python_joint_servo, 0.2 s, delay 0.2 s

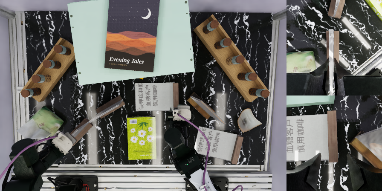R joints 33 93 53 -6 28 18, 370 -145 100, 78 -5 -63, 0 -100 8, 51. L joints 6 74 71 -66 28 45, 267 282 201, 38 -42 -83, -69 -72 5, 6. Camera 516 4 1006, -10 -1 -100, 1 -100 1
right.servo_j([0.572, 1.616, 0.923, -0.108, 0.488, 0.313])
right.gripper.move(0.051)
left.servo_j([0.105, 1.300, 1.246, -1.147, 0.481, 0.779])
left.gripper.move(0.006)

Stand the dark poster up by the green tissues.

right.servo_j([0.576, 1.636, 0.910, -0.106, 0.482, 0.276])
right.gripper.move(0.052)
left.servo_j([0.116, 1.294, 1.256, -1.135, 0.483, 0.804])
left.gripper.move(0.000)
